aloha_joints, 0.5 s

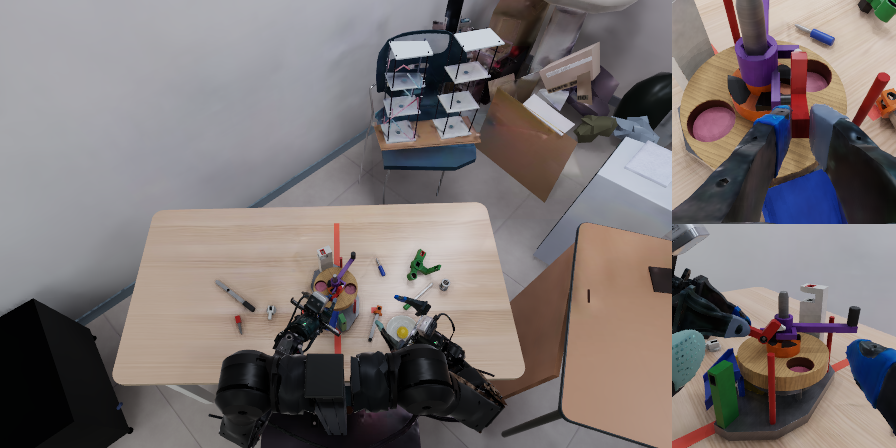R joints -10 42 -28 63 5 29 71, 226 -141 180, 60 78 16, 79 -61 0, 84. L joints 13 -13 22 93 -2 -13 7, 283 8 127, 74 -55 -38, -60 -80 -1, 9. Camera -131 -18 1224, 52 1 -86, -2 -100 -2
[0.220, -0.227, 0.391, 1.625, -0.038, -0.221, 0.117, 0.09, -0.168, 0.735, -0.490, 1.092, 0.092, 0.513, 1.244, 0.90]

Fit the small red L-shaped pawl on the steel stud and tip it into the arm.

[0.207, -0.237, 0.379, 1.617, -0.053, -0.236, 0.117, 0.00, -0.168, 0.735, -0.490, 1.092, 0.092, 0.513, 1.244, 0.90]
